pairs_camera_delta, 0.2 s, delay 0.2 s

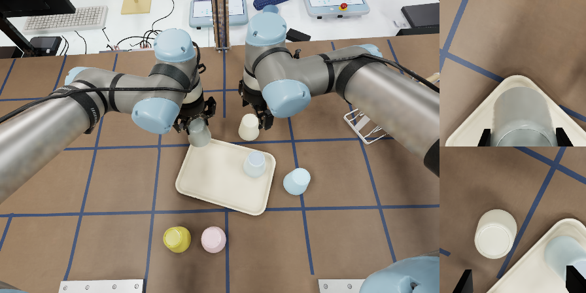R 104 -92 737, 5 42 91, 47 79 -39, 88. L -71 -61 738, 5 42 91, 88 -45 16, 61. Camera 795, -5 -41 -91

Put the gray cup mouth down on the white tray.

R: position x=-1 y=-8 z=+17 rotation rx=+0.2 ry=-0.1 rz=+0.0 grip=-1 | L: position x=+6 y=+17 z=+3 rotation rx=+0.1 ry=+0.0 rz=+0.0 grip=-40
